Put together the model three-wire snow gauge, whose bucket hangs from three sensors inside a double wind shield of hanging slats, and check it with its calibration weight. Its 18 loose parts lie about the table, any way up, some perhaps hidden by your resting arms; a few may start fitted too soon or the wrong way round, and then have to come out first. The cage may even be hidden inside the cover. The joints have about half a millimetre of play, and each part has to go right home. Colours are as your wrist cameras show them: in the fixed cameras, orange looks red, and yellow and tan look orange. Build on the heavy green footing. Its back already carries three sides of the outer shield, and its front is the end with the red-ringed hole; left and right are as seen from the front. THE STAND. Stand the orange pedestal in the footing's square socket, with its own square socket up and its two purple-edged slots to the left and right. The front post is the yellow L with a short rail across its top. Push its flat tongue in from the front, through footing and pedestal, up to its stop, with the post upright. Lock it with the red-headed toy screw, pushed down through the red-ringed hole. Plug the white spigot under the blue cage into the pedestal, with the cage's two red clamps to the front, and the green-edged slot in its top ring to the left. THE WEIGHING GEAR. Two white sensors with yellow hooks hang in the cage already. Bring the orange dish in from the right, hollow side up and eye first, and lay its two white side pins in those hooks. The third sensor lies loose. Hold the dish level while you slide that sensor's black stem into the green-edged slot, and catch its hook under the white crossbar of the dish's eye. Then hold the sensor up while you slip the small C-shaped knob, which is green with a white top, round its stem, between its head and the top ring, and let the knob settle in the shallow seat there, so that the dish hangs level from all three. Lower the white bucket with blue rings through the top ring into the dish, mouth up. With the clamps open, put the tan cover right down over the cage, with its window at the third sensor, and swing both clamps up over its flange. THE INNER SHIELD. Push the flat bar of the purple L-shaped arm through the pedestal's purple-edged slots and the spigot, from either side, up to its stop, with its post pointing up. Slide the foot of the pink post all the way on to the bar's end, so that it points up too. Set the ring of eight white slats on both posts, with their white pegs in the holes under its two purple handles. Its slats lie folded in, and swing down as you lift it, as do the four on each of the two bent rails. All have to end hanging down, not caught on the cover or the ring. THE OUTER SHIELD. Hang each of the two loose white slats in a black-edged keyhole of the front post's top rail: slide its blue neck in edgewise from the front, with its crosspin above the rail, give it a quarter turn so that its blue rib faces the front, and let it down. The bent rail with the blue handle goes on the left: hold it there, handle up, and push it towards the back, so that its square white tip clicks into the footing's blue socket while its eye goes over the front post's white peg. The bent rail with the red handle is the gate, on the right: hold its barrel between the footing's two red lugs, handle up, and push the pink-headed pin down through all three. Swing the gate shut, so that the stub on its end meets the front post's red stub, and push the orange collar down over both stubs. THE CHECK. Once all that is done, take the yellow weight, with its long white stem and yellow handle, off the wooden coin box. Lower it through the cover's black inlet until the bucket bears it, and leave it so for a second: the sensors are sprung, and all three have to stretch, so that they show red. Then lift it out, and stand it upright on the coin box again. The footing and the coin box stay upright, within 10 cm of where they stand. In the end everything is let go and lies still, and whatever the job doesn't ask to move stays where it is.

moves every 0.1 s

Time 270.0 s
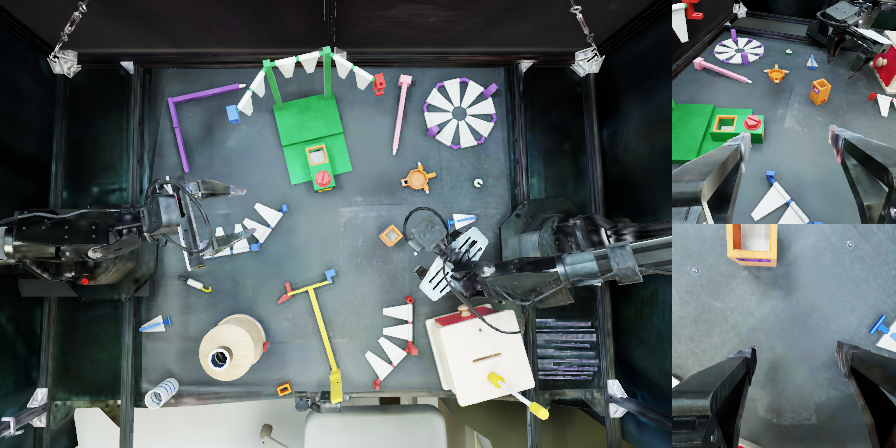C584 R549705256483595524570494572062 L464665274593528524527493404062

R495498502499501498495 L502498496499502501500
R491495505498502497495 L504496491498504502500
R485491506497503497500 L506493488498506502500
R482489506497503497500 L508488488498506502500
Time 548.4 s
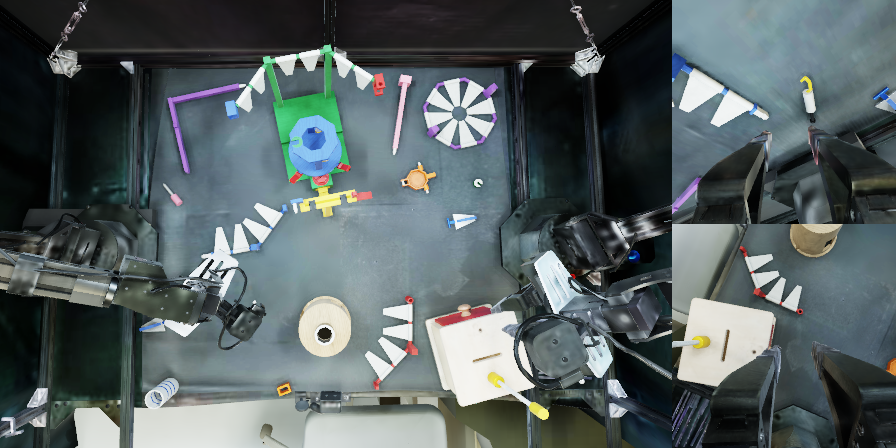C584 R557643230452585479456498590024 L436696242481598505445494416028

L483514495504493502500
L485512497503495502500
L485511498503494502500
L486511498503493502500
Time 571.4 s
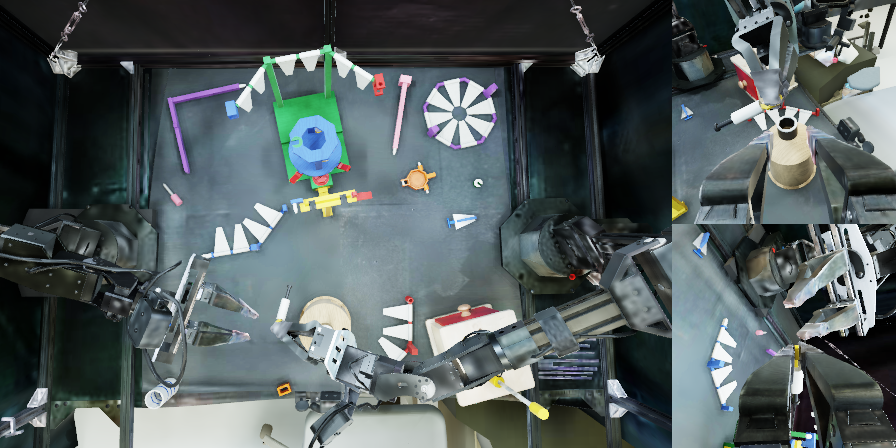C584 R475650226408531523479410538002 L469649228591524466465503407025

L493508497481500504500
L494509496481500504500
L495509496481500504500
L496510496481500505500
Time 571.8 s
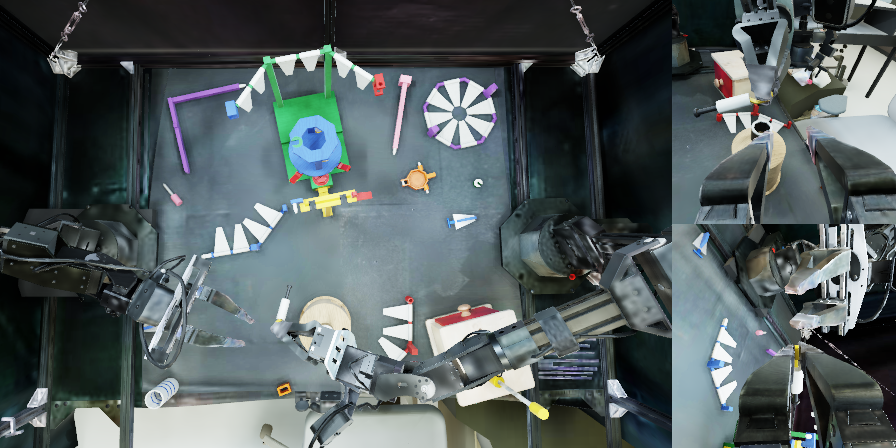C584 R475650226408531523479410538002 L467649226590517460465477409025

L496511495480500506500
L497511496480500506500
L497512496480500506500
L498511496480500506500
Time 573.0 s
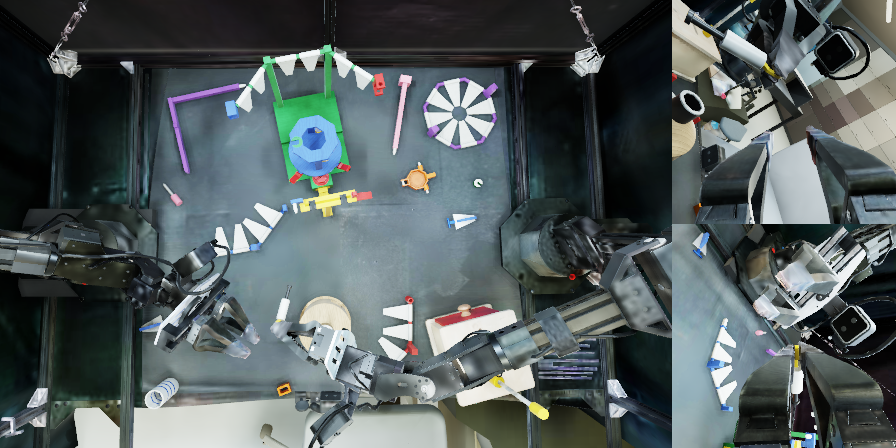C584 R475650226408531523479410538002 L469653221588495453473412460025

L502508509480497505500
L501508511480497504500
L501507512480497504500
L501506515480496503500
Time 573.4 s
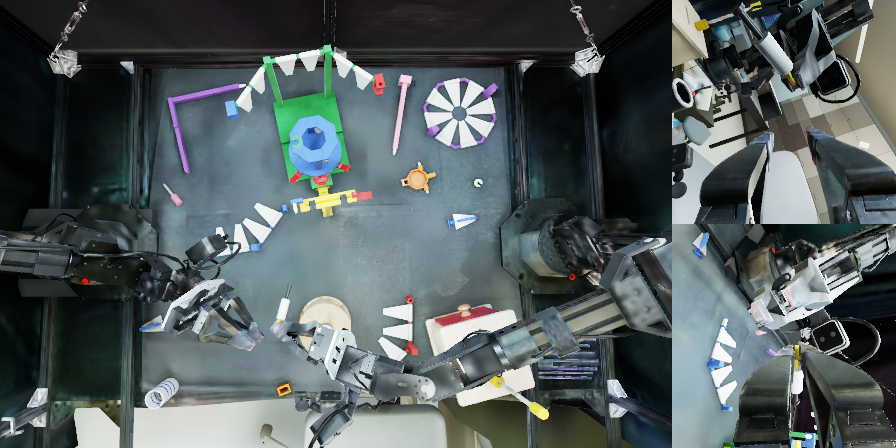C584 R475650226408531523479410538002 L471653223589486458478404486025

L501506517480496503500
L499507517482496503500
L498506516485496502500
L498506515487496502500
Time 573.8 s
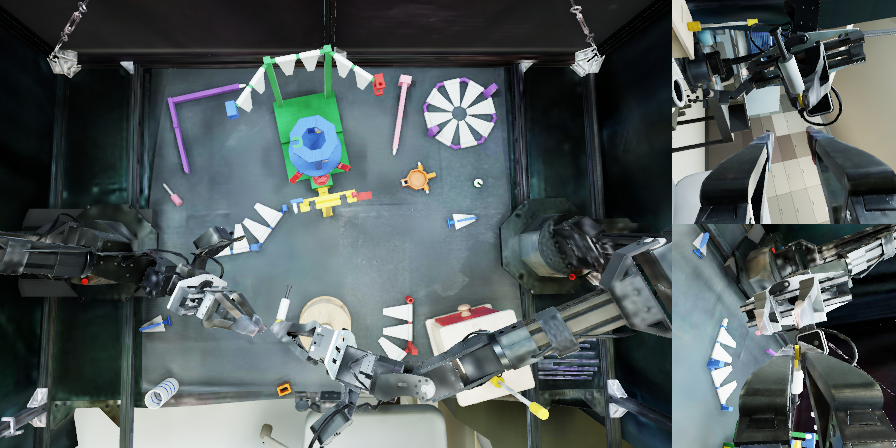C584 R475650226408531523479410538002 L472653227591478465480402509025

L497506511493497501500
L497506511495497501500
L496507511494497501500
L496506512493497501500
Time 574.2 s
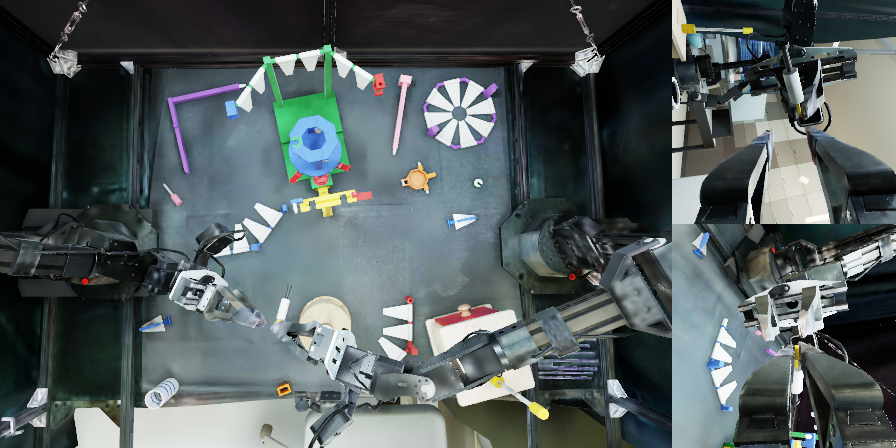C584 R475650226408531523479410538002 L472654230592474469479404519025

L496506512494497501500
L496506511495498501500
L496507510496498502500
L496506509497497501500
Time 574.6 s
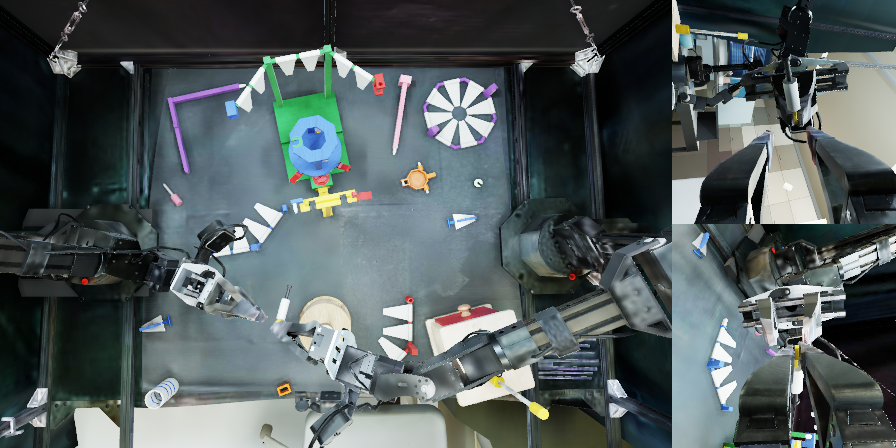C584 R475650226408531523479410538002 L472654232592471472479406527025

L495506508497498501500
L495506508497498501500
L494506507497498501500
L495506508497498501500
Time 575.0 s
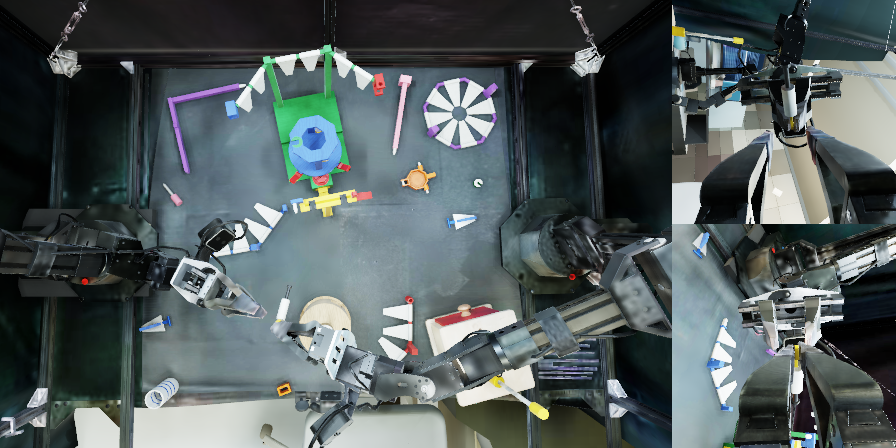C584 R475650226408531523479410538002 L472654234592469475478408531025

L495506508497498501500
L495506508498498501500
L494506508498498501500
L495506509498498502500
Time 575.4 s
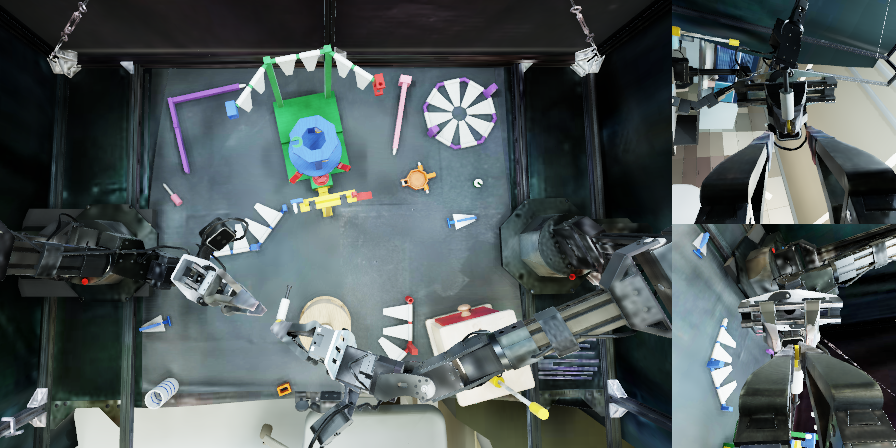C584 R475650226408531523479410538002 L471654235592467477477410537025

L495505509497497501500
L495506508499497501500
L495506505
L495506503
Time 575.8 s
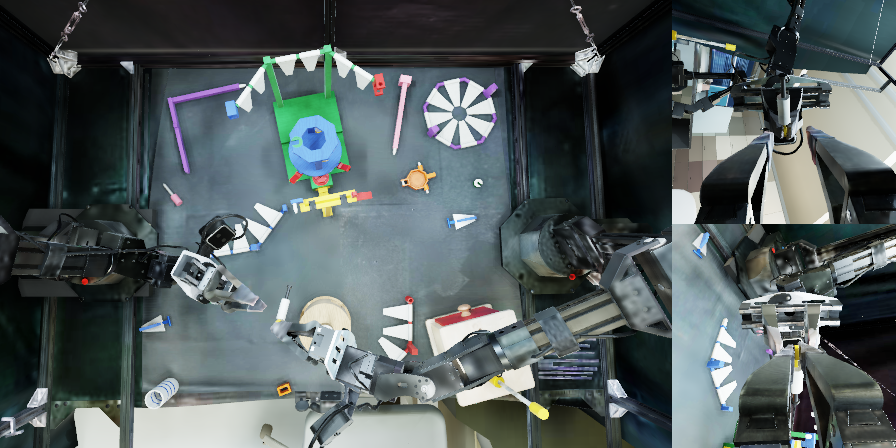C584 R475650226408531523479410538002 L471654237592466480476411539025

L495506502
L495505502
L495505502
L496504502
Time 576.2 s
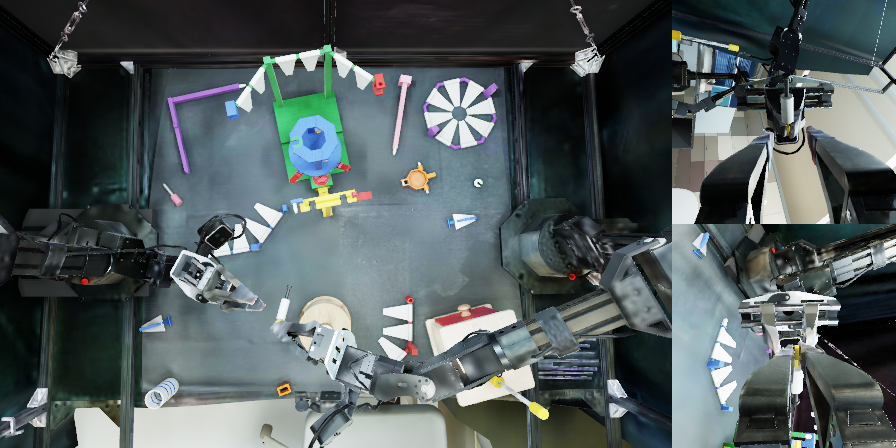C584 R475650226408531523479410538002 L471655237592467480477411539025

L497502502
hold
hold
hold
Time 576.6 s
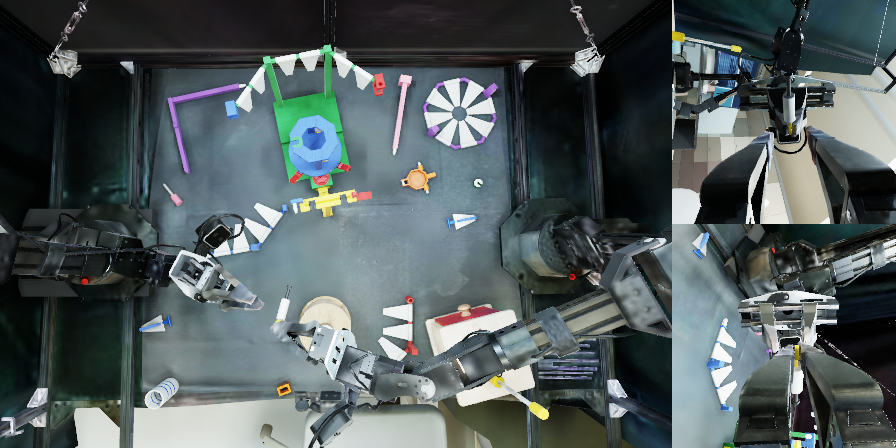C584 R475650226408531523479410538002 L470656237593468480477410538025

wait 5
L509497497
L517494495500501500500
L520491494
L516491495
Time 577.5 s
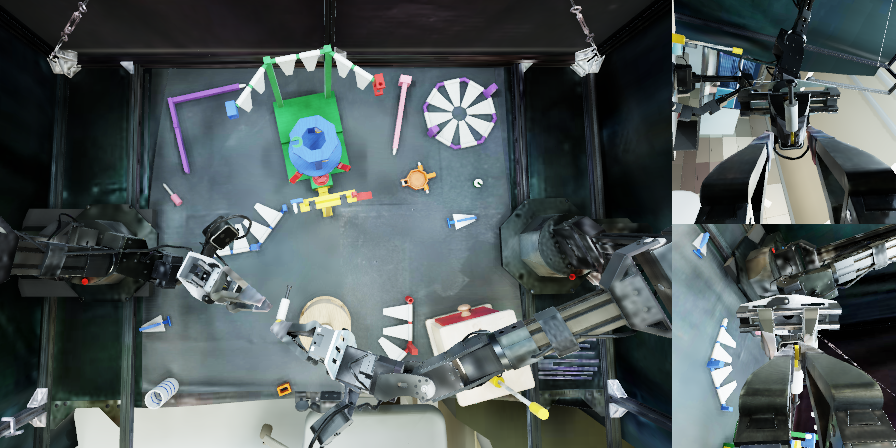C584 R475650226408531523479410538002 L474655237593469480478410537025

L514492495
L513492495
L512493496
L509494496
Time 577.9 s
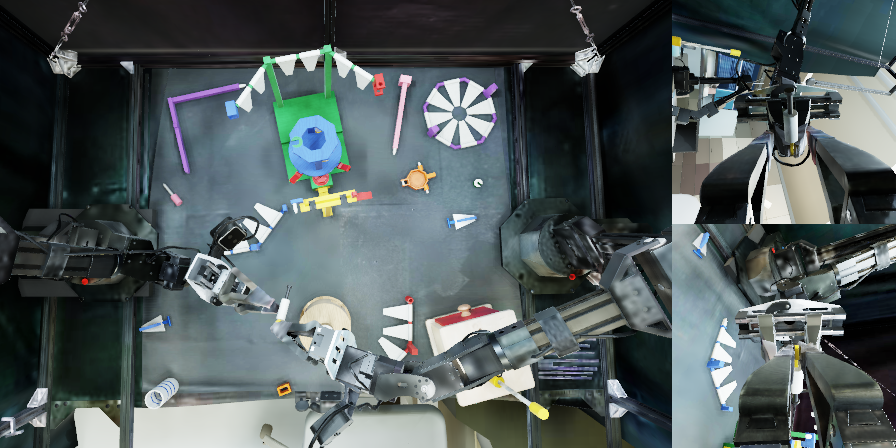C584 R475650226408531523479410538002 L478653236593469480478410537025

L509494496
L509494496
L510494495
L510494495
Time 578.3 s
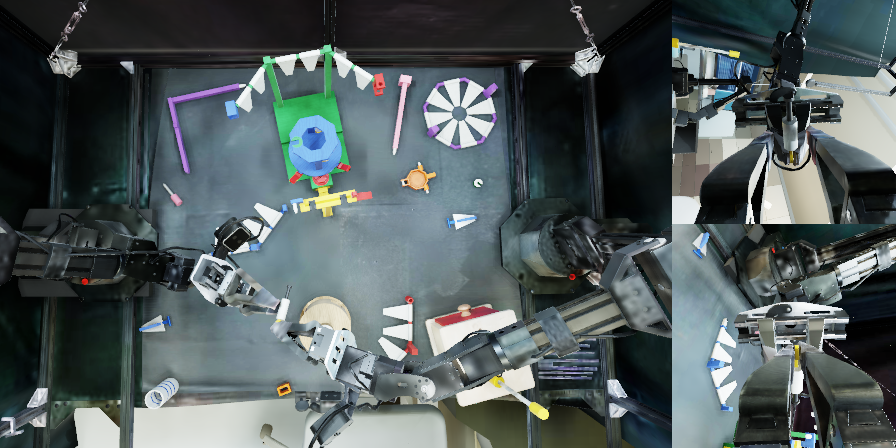C584 R475650226408531523479410538002 L480652236593469480477410536025

L507496496
L505497496
L504498496
L503498496
L503498496
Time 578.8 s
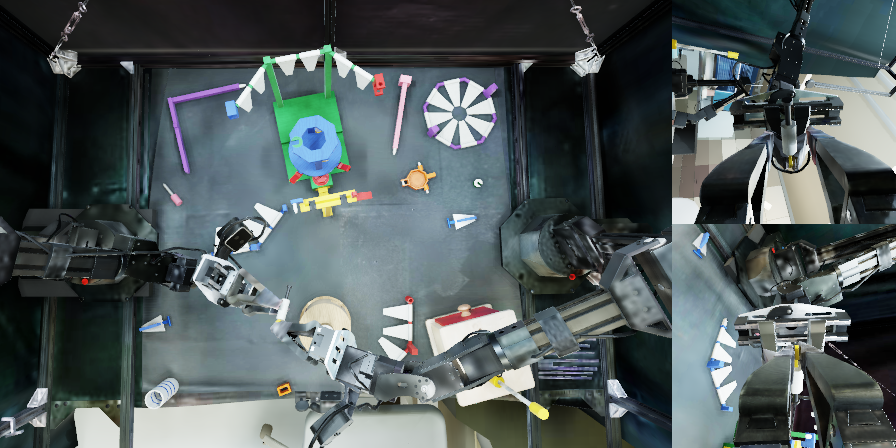C584 R475650226408531523479410538002 L481652236593469480477410536025

L503498496
L502499497
L501500498
hold
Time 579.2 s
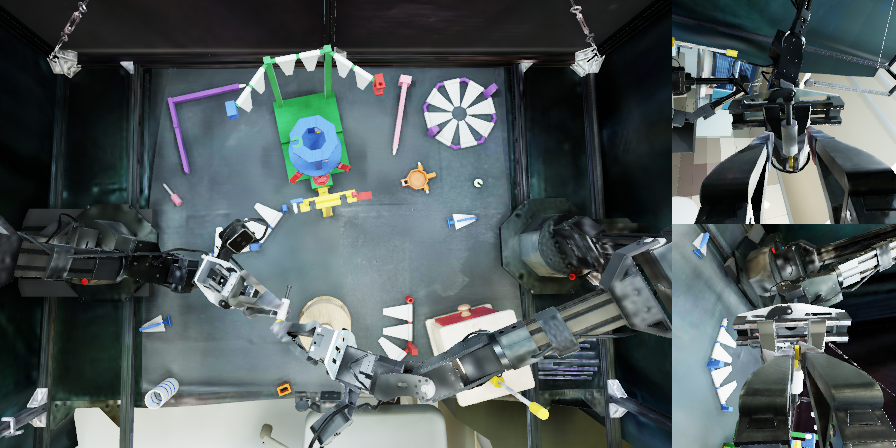C584 R475650226408531523479410538002 L481651235593468480477410537025

hold
hold
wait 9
L500500500500501500474
L500499500499501500474
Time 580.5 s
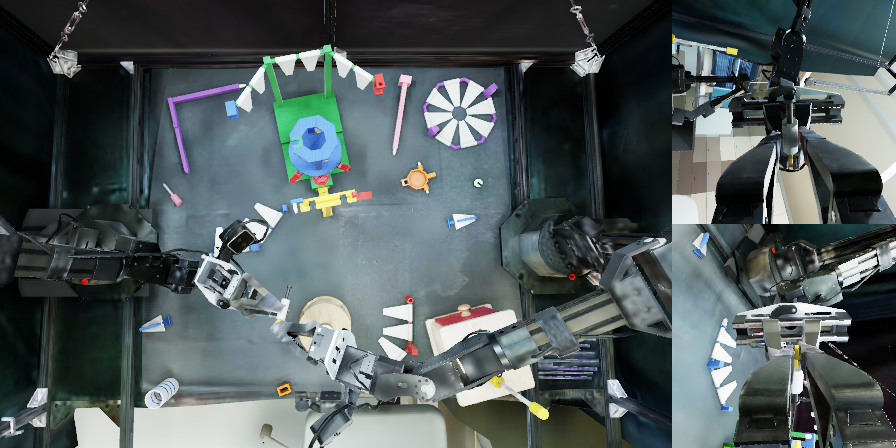C584 R475650226408531523479410538002 L481651235592468479477410538012

L500500501500500500487
L501501501500500500490
L500500501500500500490
L500500501500500500490
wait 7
R500500500500500501516
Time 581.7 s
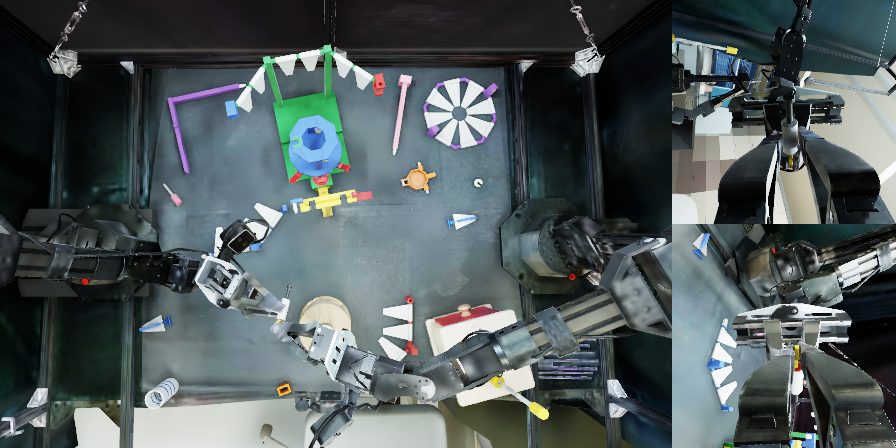C584 R475650226408531523479410538004 L481651235592468479478410538011

R500501500500499500516
R501501501500500500511
R501501502
R501501501
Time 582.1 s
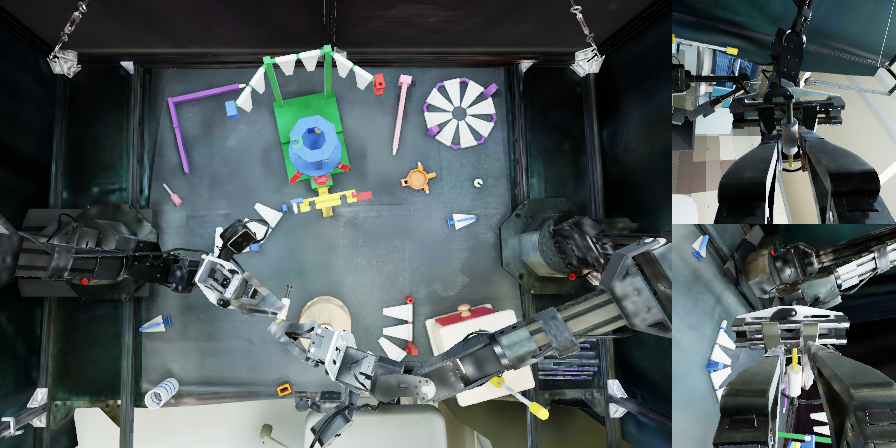C584 R475649226407530522480410538017 L481651235592468479478410538011

R501501502
R501501501
hold
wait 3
R506498499
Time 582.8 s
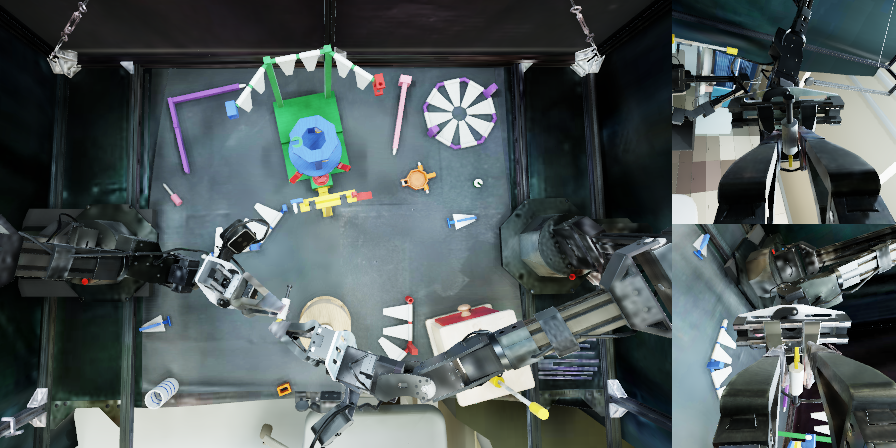C584 R476650226408531523480410538017 L481651235592468479478410538011

R511496497
R514494495
R516495493
R515495492
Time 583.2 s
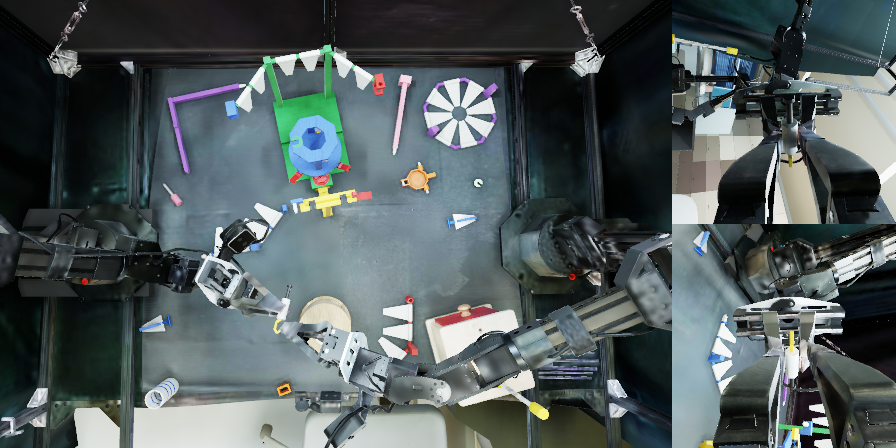C584 R480648226408530523480410538017 L481651235592468479478410538011

R511494499499499501500
R507494506499498501500
R505492511498498502500
R503493512
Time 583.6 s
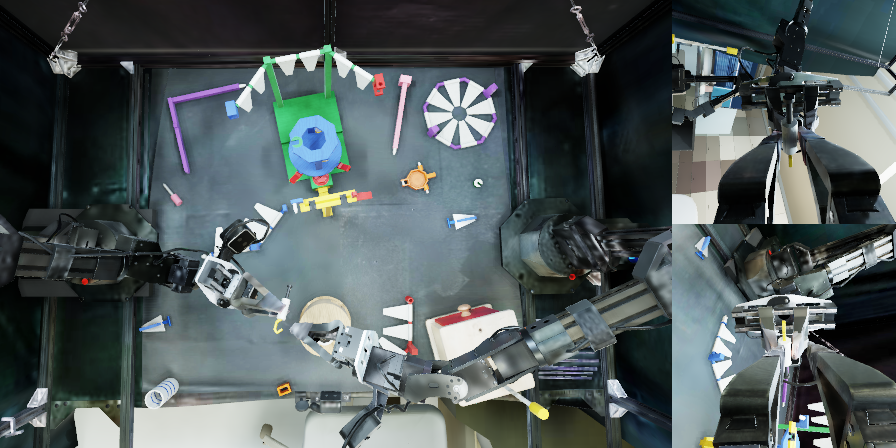C584 R484645227407529520481410540017 L481651235592468479478410538011

R498496516498500502500
R495499516
R493500518499499501500
R492500518
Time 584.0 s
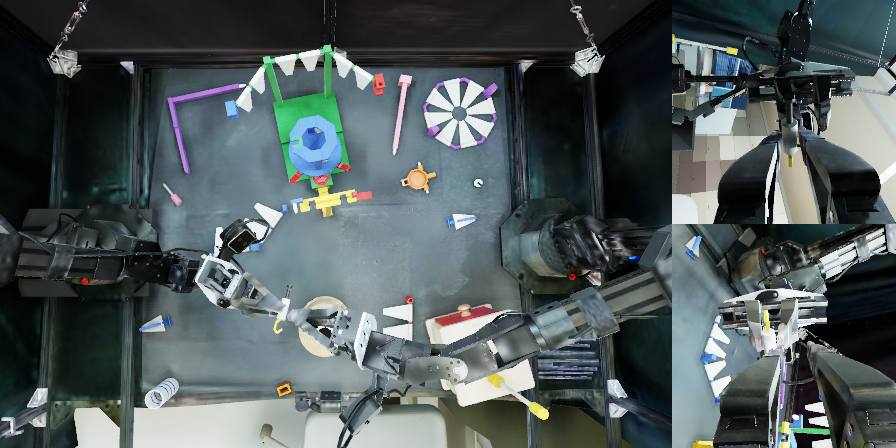C584 R482643232406528519482411541017 L481651235592468479478410538011

R492500519498499501500
R492500518
R492499518498499501500
R493500517
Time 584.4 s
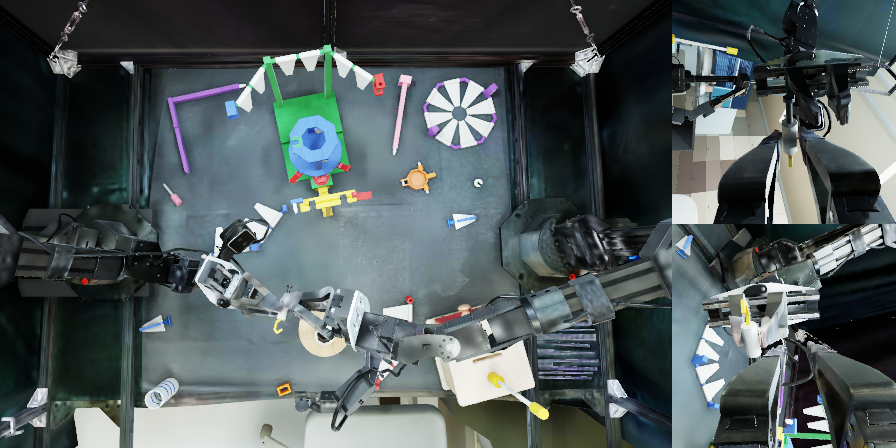C584 R480643237405527517483411543017 L481651235592468479478410538011

R494501517499499501500
R495501517
R495501519499499500500
R495501520
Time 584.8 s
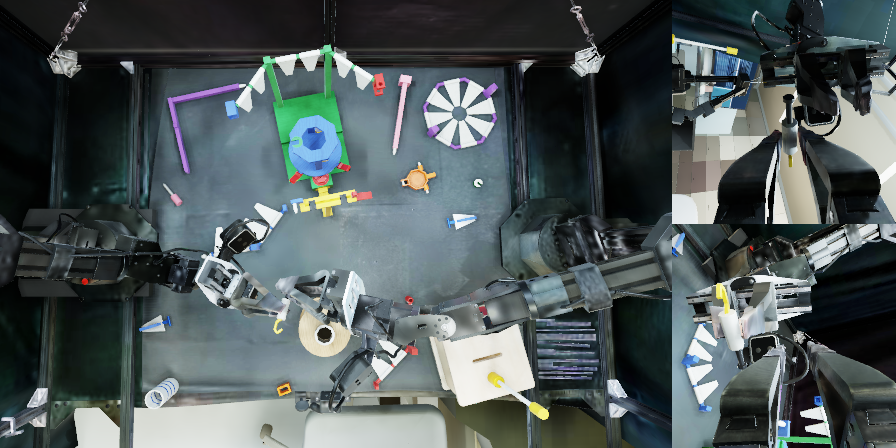C584 R478642242405526515483412544017 L481651235592468479478410538011

R496501520498499500500
R496502519
R496502519498499500500
R496502517
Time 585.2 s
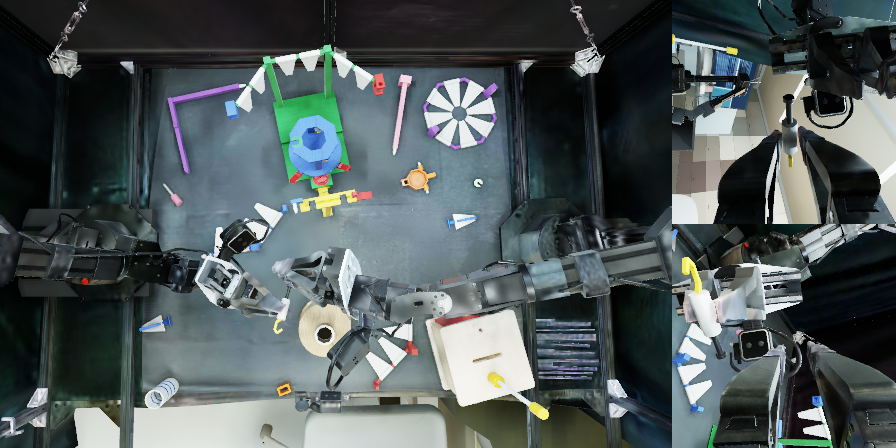C584 R477641248404526513483413545017 L481651235592468479478410538011

R498502518499499500500 L500501503502499500490
R499503519498499499500 L500501504503498500490
R500503520 L500502507505497500490
R500504520 L500503508505497500490
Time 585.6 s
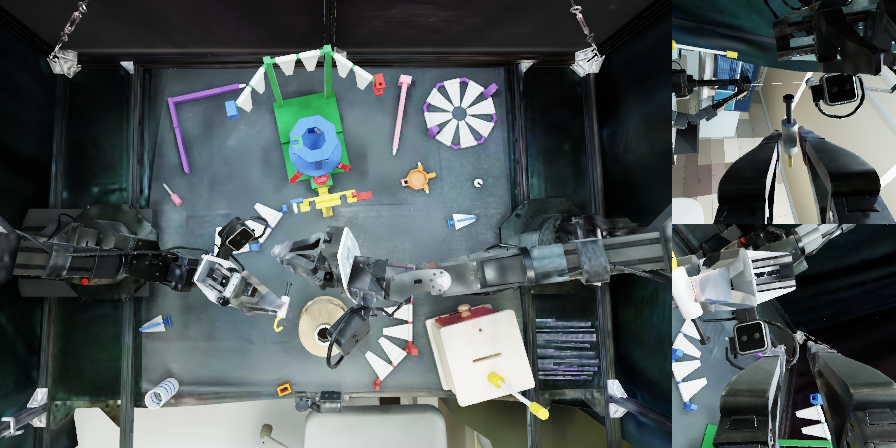C584 R477641254404526512482414547017 L481651236593468480476409534011

R500504519499499499500 L500503508505497500490
R500504519 L500504508505497501490
R500504520498499499500 L500504507505497501490
R500504518 L500503507505498501490
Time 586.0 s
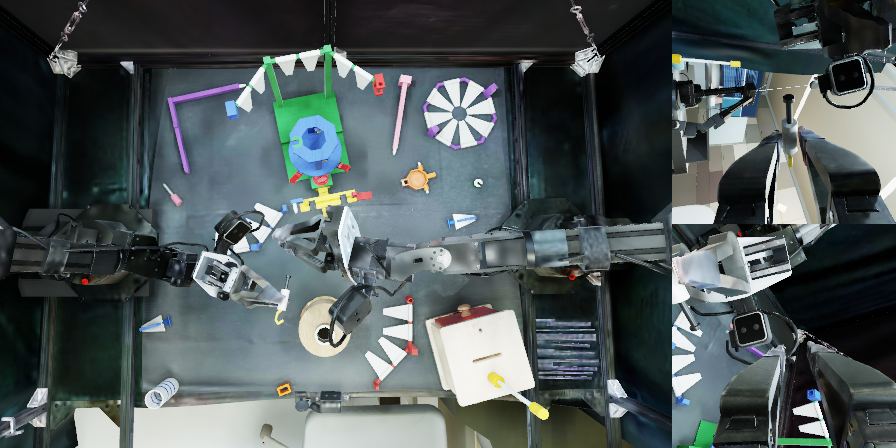C584 R477641259404527510481414548017 L481652238593469481475407528011

R501505518498499498500 L500504507505498501490
R502506518 L500503508505498501490
R503506518498499498500 L499504507505497501490
R504506519 L499504507505497501490
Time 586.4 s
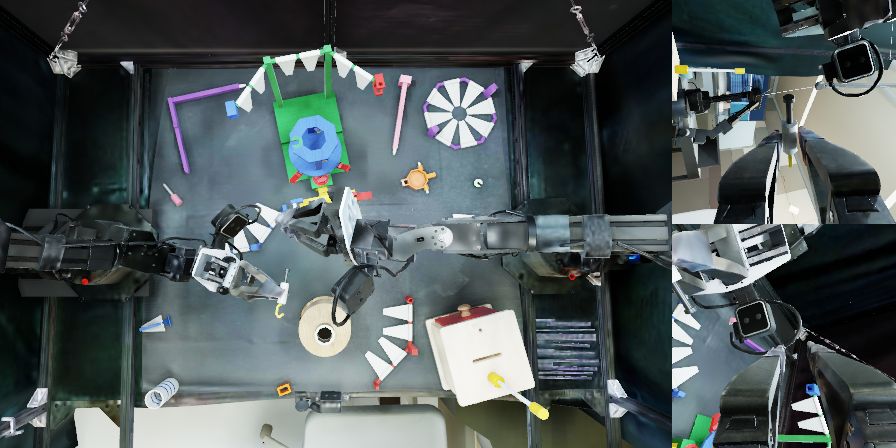C584 R478642265404528508479415549017 L481652241594471482475406521011

R504506519498500498500 L499504507505497500490
R504507519498500498500 L500504508505497501490
R504507519497499498500 L500504508506497501490
R504507518498499498500 L499504508505498501490
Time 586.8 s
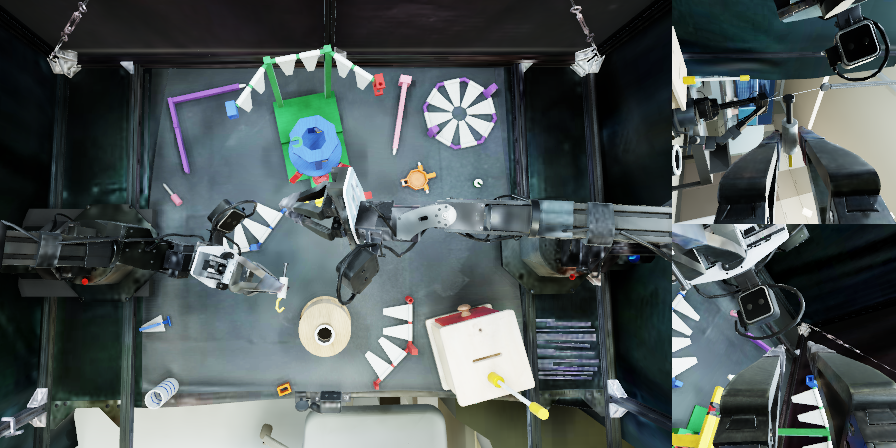C584 R480643271405530506477417550017 L481653243595472483474404514011

R505507517498500498505 L499505508505498501490
R506507516497500497505 L499505507505498501490
R507507517497500497500 L499504507505497501490
R508508517498499497500 L499504507505497501490
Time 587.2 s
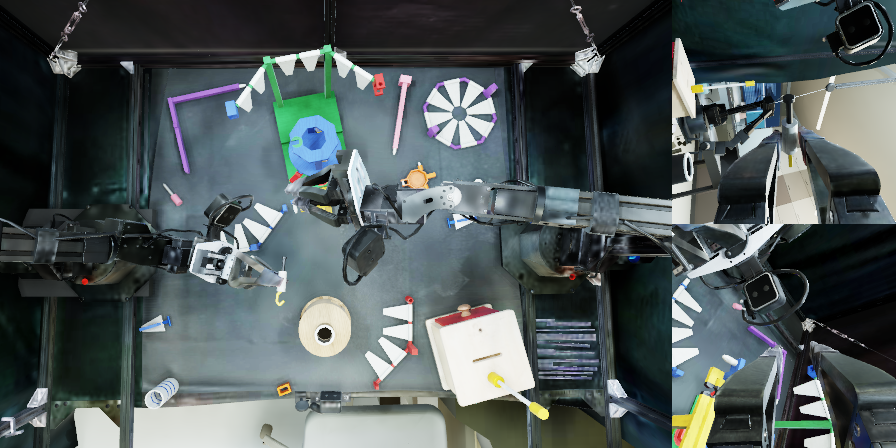C584 R482644275405532504475418552021 L480653246595473484474404508011

R508508518498500497500 L499504507505497501490
R508508517498500497500 L499504508506497501490
R508508517498500497500 L499504508506498501490
R507508516498500497500 L499505507505498501490
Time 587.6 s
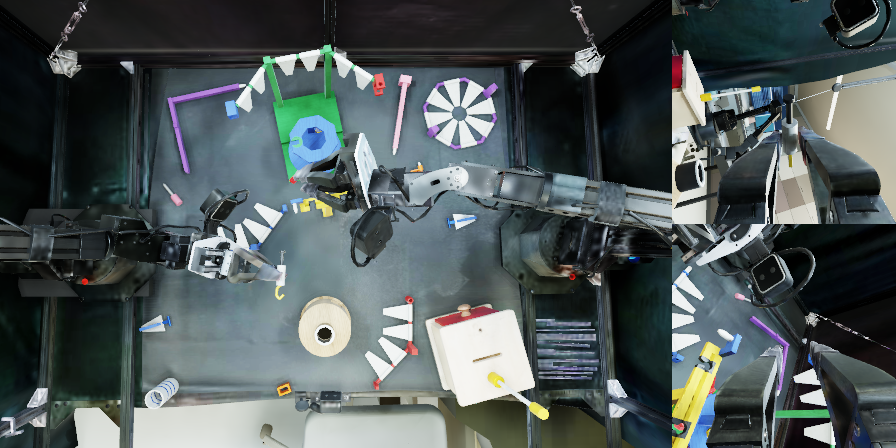C584 R485645281406535503472420552021 L480654248596475486475403501011

R508509515497500497500 L499505507505498501490
R509509515497500497500 L499504506505498501490
R510509515496500496500 L499504507505497501490
R510509515496500496500 L499505507505497501490
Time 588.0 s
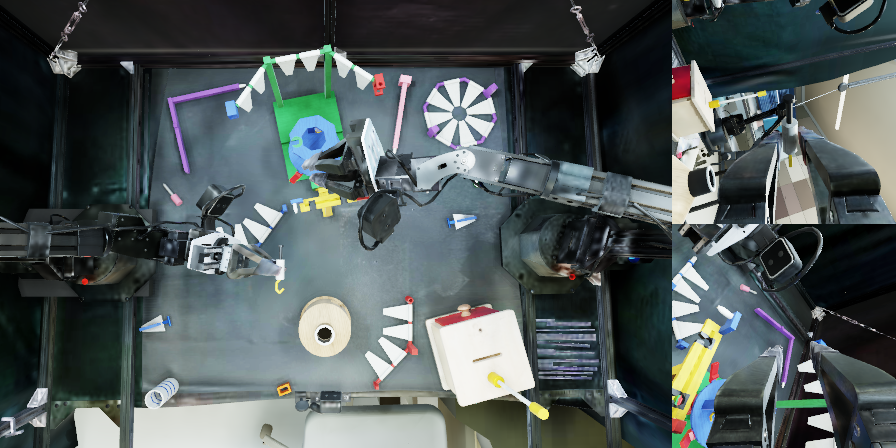C584 R488647284407537502469422554021 L479654250596476486475403495011

R510509515497500496500 L498505508505497501490
R510509515497500496500 L498505508505497502490
R511509515497501497500 L499505508505498502490
R510510514497501497500 L499505507505498502490
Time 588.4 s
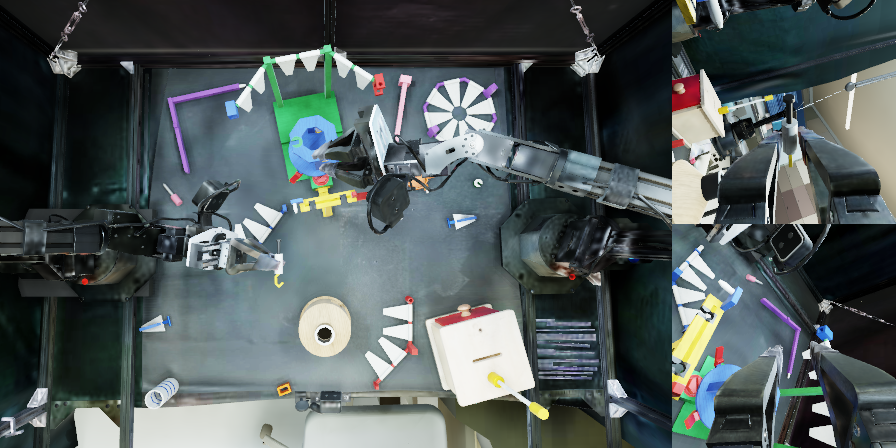C584 R492649289409541500466425556021 L479655252597477488476404488011

R511509513496501497500 L499505507505498501490
R511509513496500496500 L498505506505498501490
R512510513496501496500 L498505507505497501490
R512510512496501496500 L498505508505497502490
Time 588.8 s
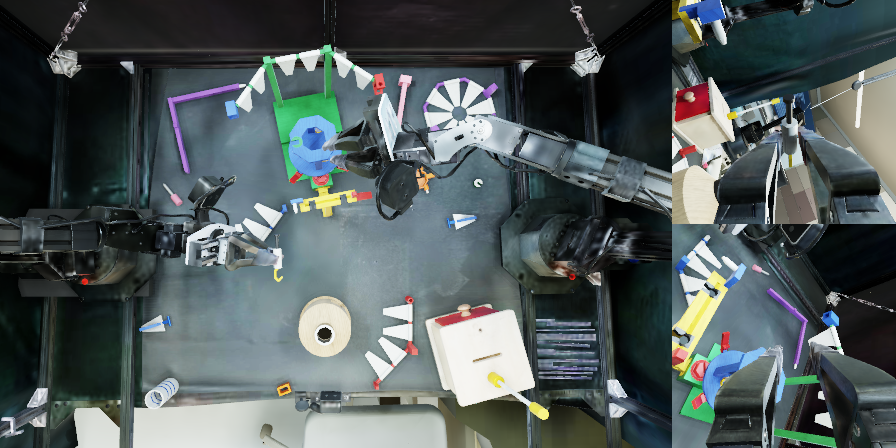C584 R496650293410544499463427558021 L478656254597478489477404482011

R513509512496501496500 L498505507505497502490
R513510512496501496500 L498506508506497502490
R513511512496500496500 L498506507506498502490
R512510512496501496500 L498506507505498502490
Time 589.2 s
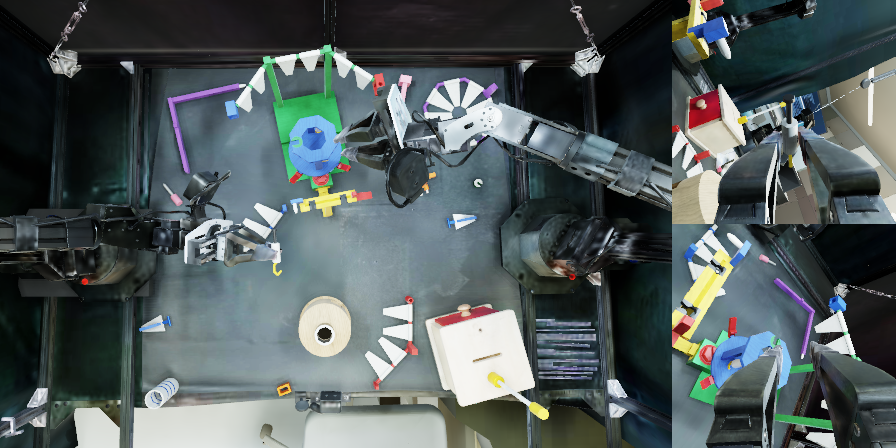C584 R500652296412548498461430560021 L477656257598480491479406475011

R512510512496501496500 L498505507505498501490
R513510510496501496500 L498506507505498502490
R514511510495501496500 L498506507505497502490
R514510510495501496500 L498505507505497502490
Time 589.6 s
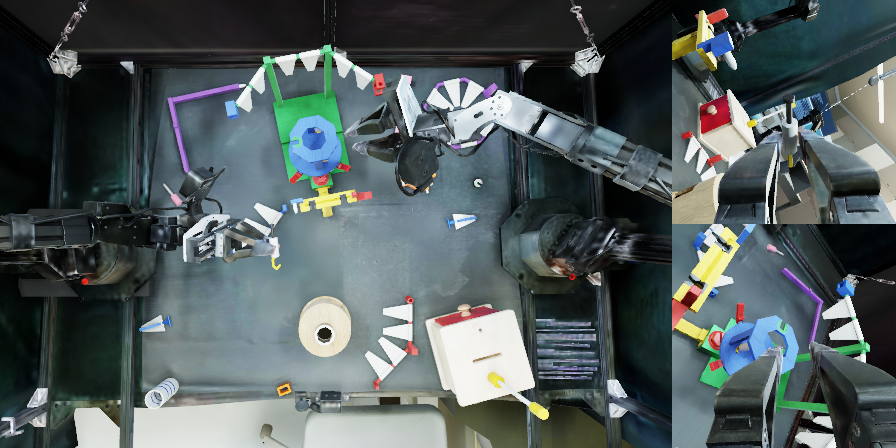C584 R505654299414552496458434562021 L476657259598482492480407468011

R515510510495501496500 L498505507505498502490
R515510510495501496500 L498506508505498502490
R514510510495502496500 L498506508505497502490
R513510509495502496500 L498506507505497502490
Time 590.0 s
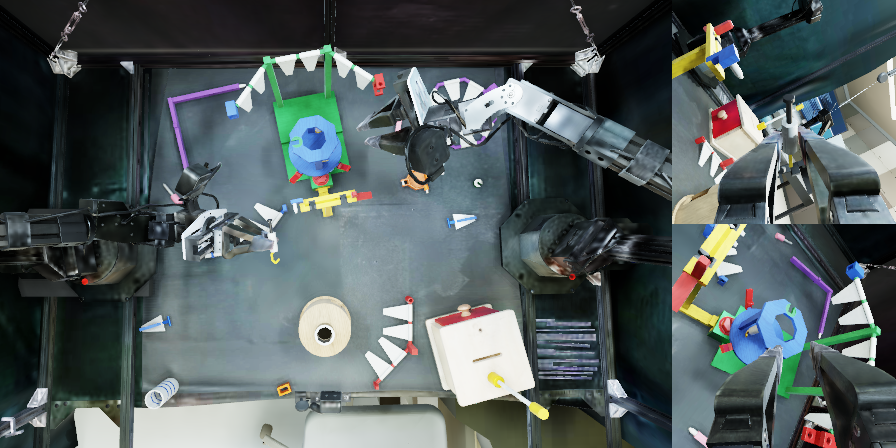C584 R510656302417555495455439565021 L475658261598484494482409462011

R513509508495501497500 L498506506505498502490
R515510507495501497500 L499506508505498502490
R516510507495501496500 L499507508505498502490
R515509507495501496500 L498507507505498502490
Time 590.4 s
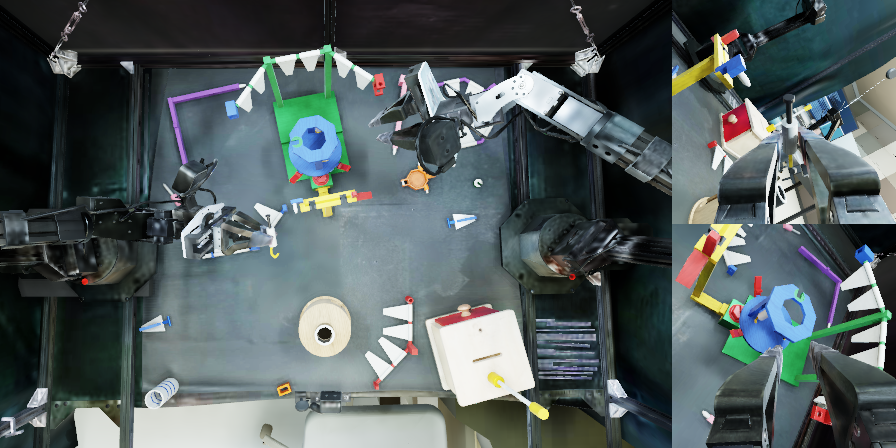C584 R515657304419558494454443567021 L475659263599485495484412456011

R515510507495502496500 L498506507505497502490
R515510507494502496500 L498506508505497502490
R516510507494501496500 L499507507505498502490
R515510507495501496500 L499507508504498502490
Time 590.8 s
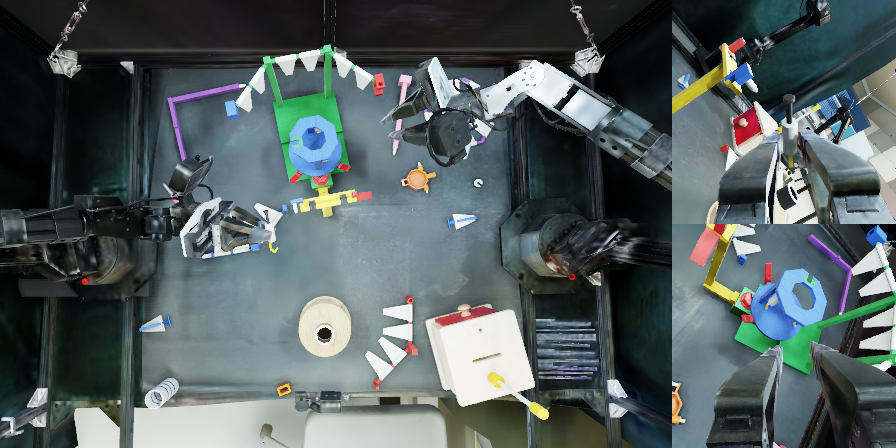C584 R521659306422562492452448570021 L474660265599486496486415450011

R515510506494502496500 L499507507505498502490
R515509504494502496500 L499507507505498503490
R516510504494502496500 L499508507505498503490
R516510504494502497500 L500508508505497503490
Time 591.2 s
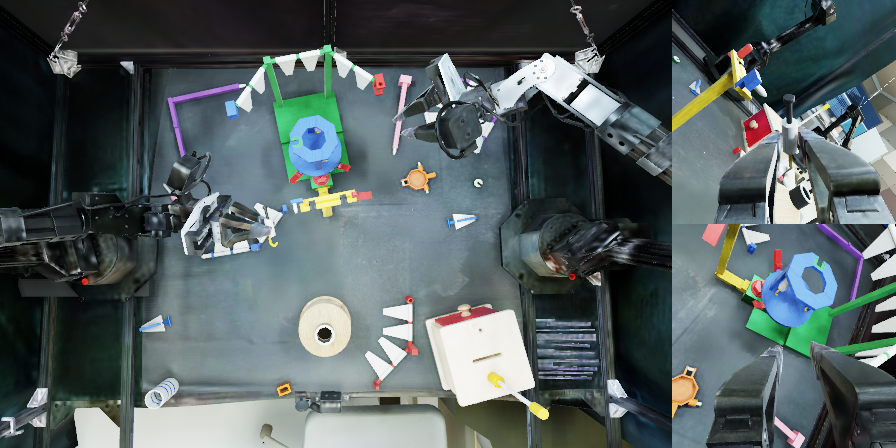C584 R525660307424564491451452573021 L474661267599488498489417445011

R516510504494502497500 L500508508505497502490
R516510504494501496500 L499508508504497502490
R516510504494501496500 L499508508504498503490
R515510504493502496500 L499509508504498503490
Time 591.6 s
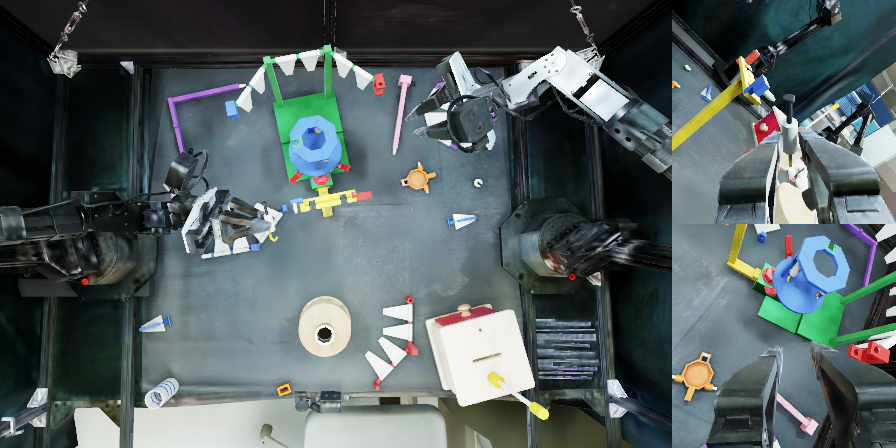C584 R532662308427567488449458576021 L473662270599490500492421439011

R514511503493502497500 L500509507504498503490
R513514502493501498500 L501508508505498503490
R513515503493501498500 L501510508505498503490
R513515502493501498500 L501509509505498503490
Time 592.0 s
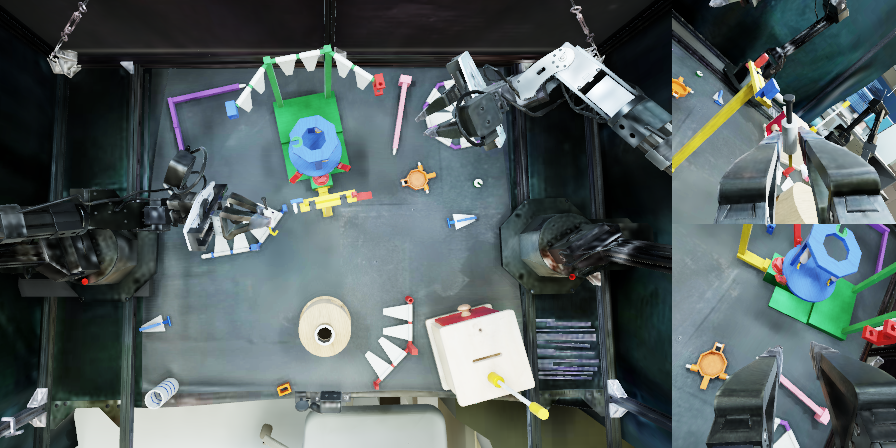C584 R537665309429569486450464578021 L473663272600491501494425434011

R513516503493501498500 L501508508504498503490
R513518503493501498500 L502508508505498503490
R513518503492501498500 L502508508505498502490
R512517502493501498500 L503508508504498502490
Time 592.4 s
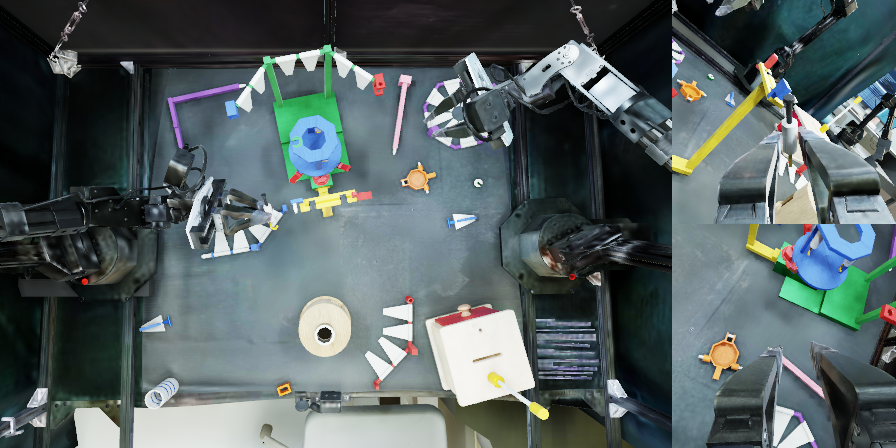C584 R541668310430570483450469581021 L473665274600494503498429429011

R511517502493501498500 L503507509504498502490
R509520502493500499500 L504506509505498502490
R509521502493500500500 L504505510505498502490
R509521501492501500500 L504506510505498502490
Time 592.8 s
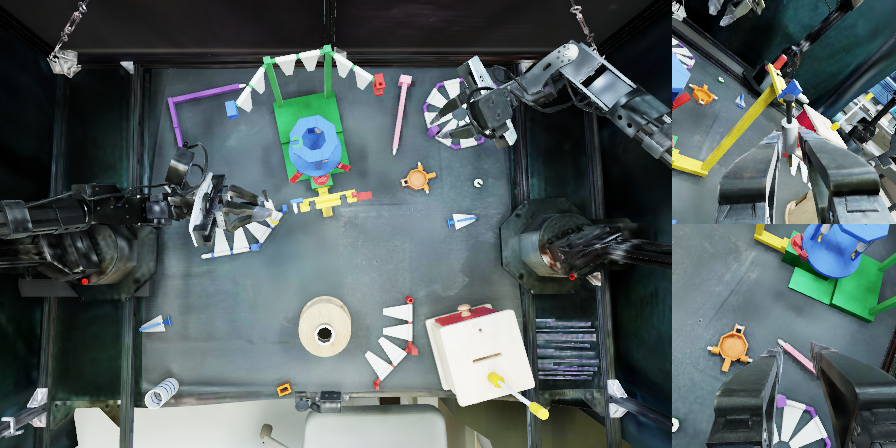C584 R545673310431570480449473582021 L473666276600495505500434425011

R508520501492501500500 L505506510505498502490
R508520501492500500500 L505506510505498502490
R508520501493500500500 L505506510505498502490
R508519501493501501500 L504506510505498502490
